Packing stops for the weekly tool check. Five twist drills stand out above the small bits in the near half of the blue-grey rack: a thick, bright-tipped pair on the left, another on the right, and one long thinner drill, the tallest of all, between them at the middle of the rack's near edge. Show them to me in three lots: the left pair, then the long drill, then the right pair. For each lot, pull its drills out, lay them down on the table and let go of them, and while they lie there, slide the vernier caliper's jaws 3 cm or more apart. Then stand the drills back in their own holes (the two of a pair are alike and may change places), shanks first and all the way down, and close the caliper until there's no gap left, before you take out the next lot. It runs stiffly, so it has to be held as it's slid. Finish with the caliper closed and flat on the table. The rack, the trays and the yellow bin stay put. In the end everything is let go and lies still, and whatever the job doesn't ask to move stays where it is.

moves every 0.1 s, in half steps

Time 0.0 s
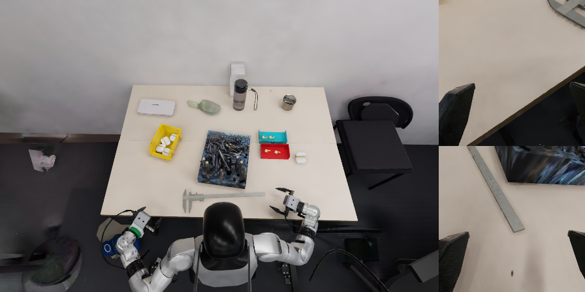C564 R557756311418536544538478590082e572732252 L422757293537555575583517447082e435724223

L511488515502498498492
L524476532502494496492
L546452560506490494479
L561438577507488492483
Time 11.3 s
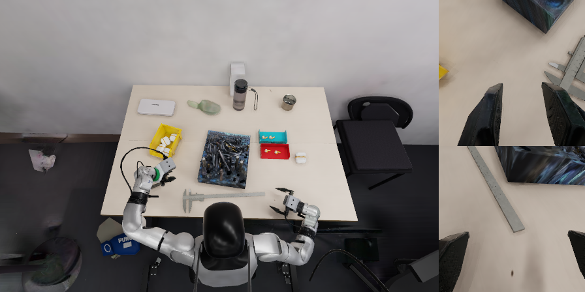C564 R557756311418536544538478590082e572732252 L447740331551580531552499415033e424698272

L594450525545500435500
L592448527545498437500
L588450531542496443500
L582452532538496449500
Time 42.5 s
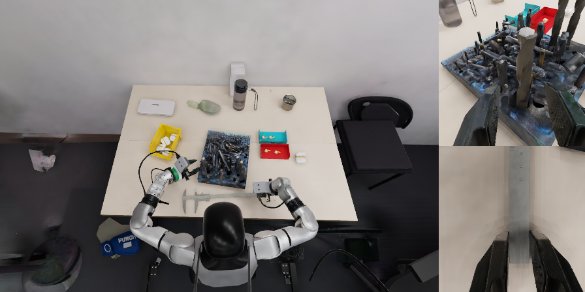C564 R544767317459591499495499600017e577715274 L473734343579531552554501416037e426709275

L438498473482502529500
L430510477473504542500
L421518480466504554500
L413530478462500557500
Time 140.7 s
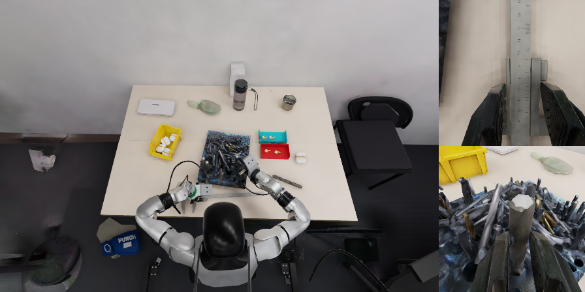C564 R515737350437533570574501567018e572717283 L476767312537593502506500400029e430707283

R500502500500500500523
R500502500500500500518
hold
hold
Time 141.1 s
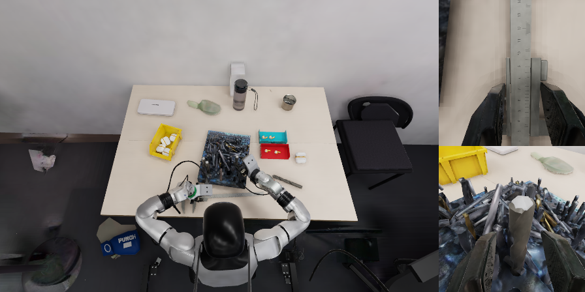C564 R515737350436533570574501567037e573717282 L476767312537593502506500400029e430707283

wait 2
R506500494
R511500489
R518494479
R518488473
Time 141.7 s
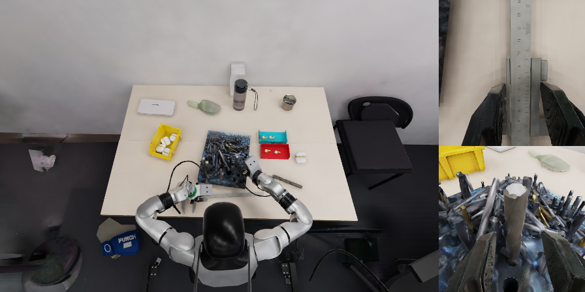C564 R518737349438534571575500566037e574716281 L476767312537593502506500400029e430707283

R531488466494496496500
R541488463489494489500
R558496470476490474500
R568508475465488461500
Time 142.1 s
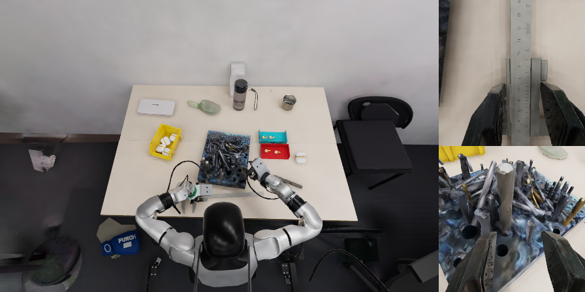C564 R527735343439546565572496570037e578707276 L476767312537593502506500400029e430707283

R580514482459488453500
R590526480456490449500
R596534481454490446500
R600538481454492444500
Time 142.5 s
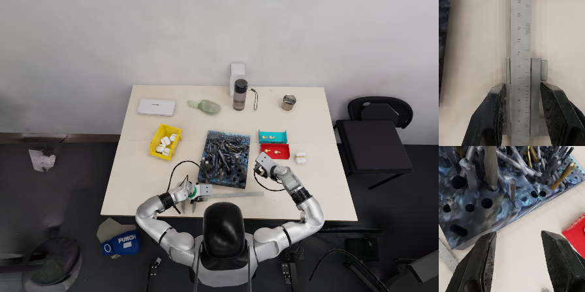C564 R539735341451574546562492578037e577699280 L476767312537593502506500400029e430707283

R600546481454494442500
R598552479456494441500
R598556481456494441500
R594558483458494441500
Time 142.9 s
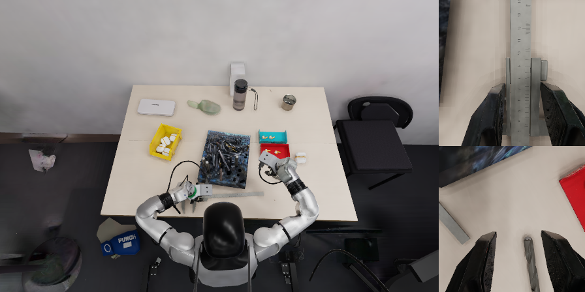C564 R551741339473593526554492584037e573696286 L476767312537593502506500400029e430707283

R590562482458492439500
R588564482460490439500
R581560484462490443500
R577552488466492447500
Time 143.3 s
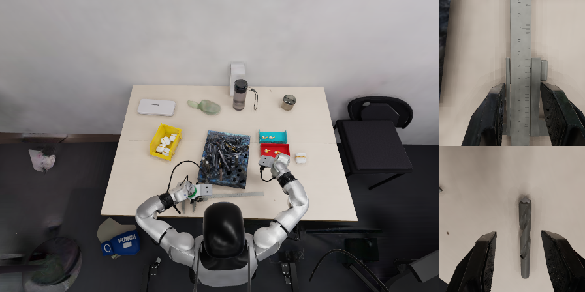C564 R564754336508600499544497590037e566699294 L476767312537593502506500400029e430707283

R567538491473494456500
R559528492479496462500
R547518493486498473500
R536512495489500479500
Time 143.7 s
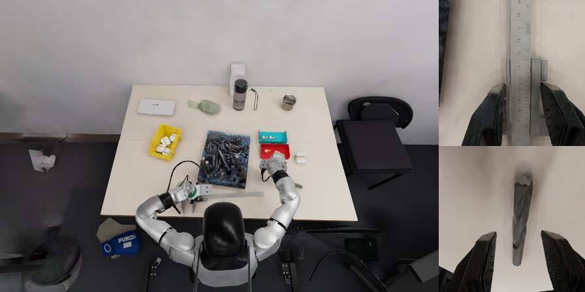C564 R571759336526596489539500592037e560703298 L476767312537593502506500400029e430707283

R529506494493502485500
R520502495497502490500
R516498497498502494500
R514498497
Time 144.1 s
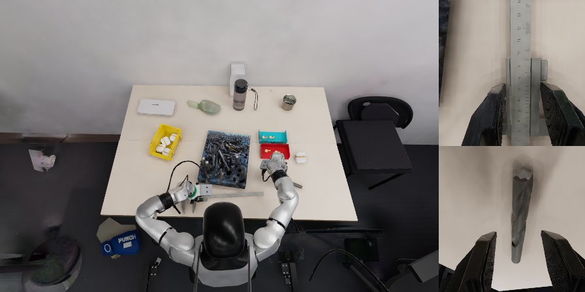C564 R572760336528595487539501592037e559704299 L476767312537593502506500400029e430707283

R514498497498502494500
R512498497498502494500
R510498499
R504498500
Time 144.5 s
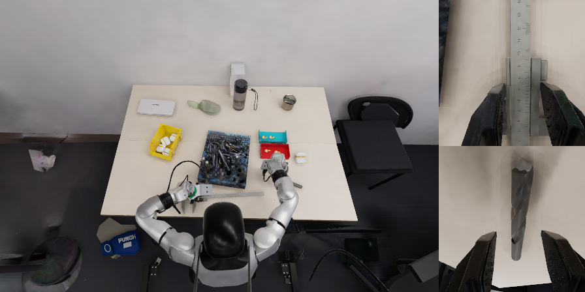C564 R573760335530594486540501592037e559704299 L476767312537593502506500400029e430707283

hold
hold
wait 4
R498508502
R496514504
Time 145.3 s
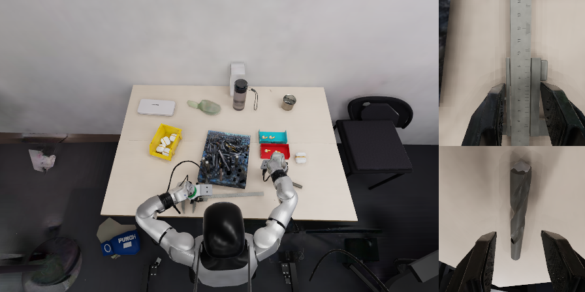C564 R573760336531594486540500592037e558704299 L476767312537593502506500400029e430707283

R496526504500502500500
R500534500
R500534498
R500528498
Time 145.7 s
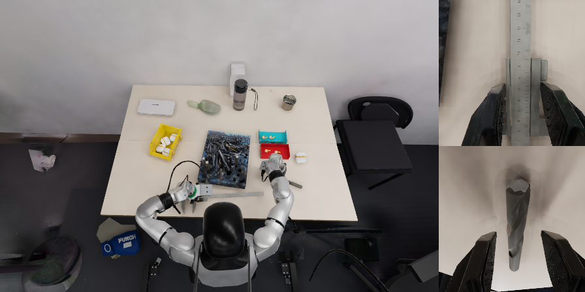C564 R573765336532594486540500592037e556707300 L476767312537593502506500400029e430707283

R500522498
R500518496
R500512496500502504463
R498508496500502504463
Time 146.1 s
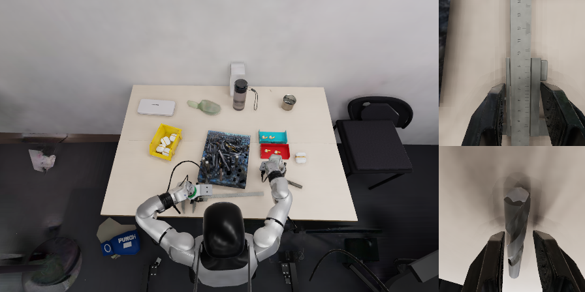C564 R573767336532594486540500592020e555709301 L476767312537593502506500400029e430707283

R496506496500500504477
R496506496498500502485
R496506496498500502485
R498506496498500502485
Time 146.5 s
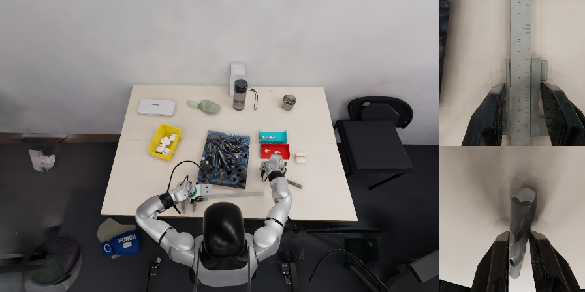C564 R573767336532594487541499591016e555709300 L476767312537593502506500400029e430707283

R496504496
R498502496
R498490496
R498476498
R492450499504502506490
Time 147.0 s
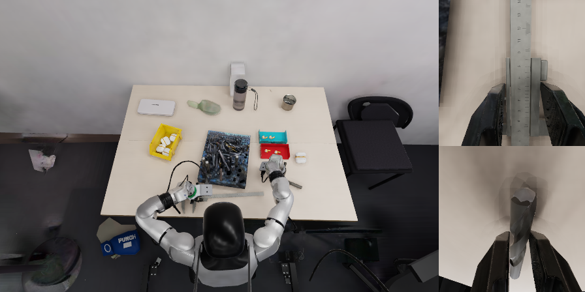C564 R572765336530594485540502592016e557707300 L476767312537593502506500400029e430707283

R492426503511504511490
R474408502524510528490
R452404504533510543490e555426456
R439400506538512551490e552432448
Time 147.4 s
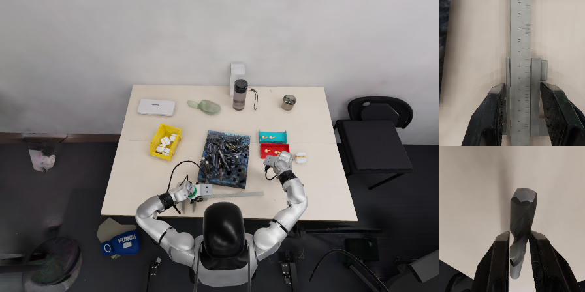C564 R570749336513599499548494588016e566696294 L476767312537593502506500400029e430707283

R433404505538510555490
R434414501536510555490
R427410509542510555490
R421416510544510553490
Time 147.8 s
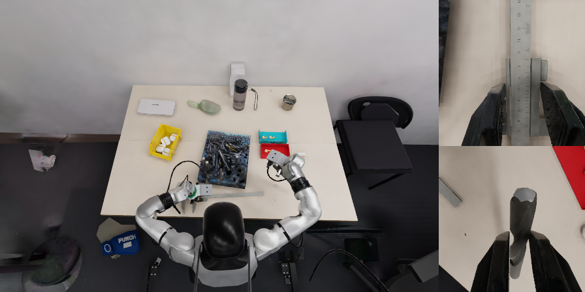C564 R561734336484596522559492581016e573690284 L476767312537593502506500400029e430707283

R419422508542510553490
R415432506542512555490
R411434506544510555490
R405436507544510555490
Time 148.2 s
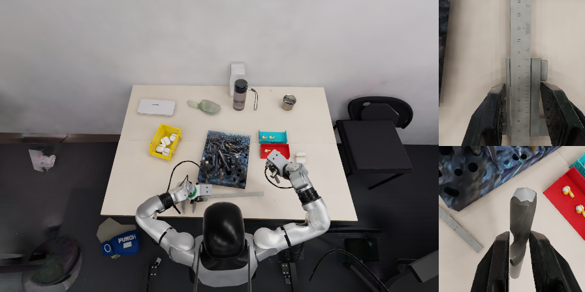C564 R550726336461580545569493572016e577688275 L476767312537593502506500400029e430707283

R401434511546508556490
R394438518546510558490
R394442524546510558490
R395456530539508549490
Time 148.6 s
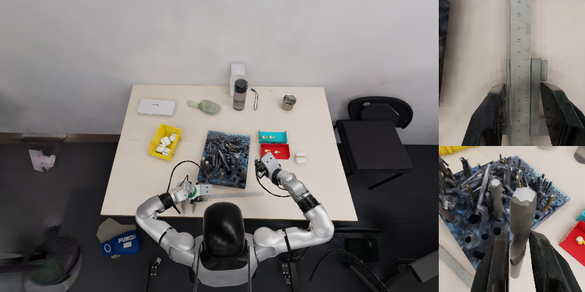C564 R535720338446555563574497567016e579688270 L476767312537593502506500400029e430707283

R407470535531508538490
R428482531520506524490
R454490525513504513490
R477502514508504505490
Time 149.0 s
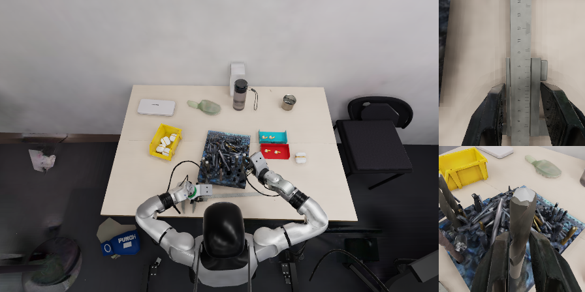C564 R522719343440539570577502564016e578693277 L476767312537593502506500400029e430707283

R485508509508502503490e499528512
R497508508508502501490e502524504
R494500504510498501490
R495482508514498501490
